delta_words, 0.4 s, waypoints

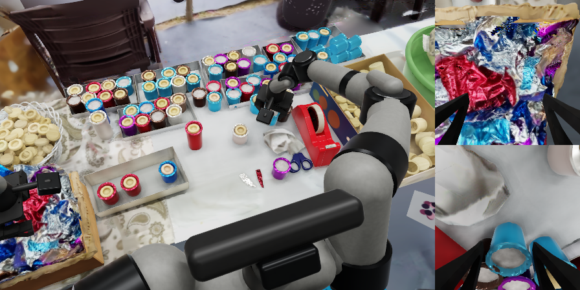R 176 850 646, 0 100 -1, -91 1 42, 59. L -421 692 248, 1 100 0, 38 0 -93, 88. Camera 900, 0 85 53, 100 0 0

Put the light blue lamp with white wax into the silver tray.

R left 2 down 7 away 1 cw 1 close 22 L right 0 open 2
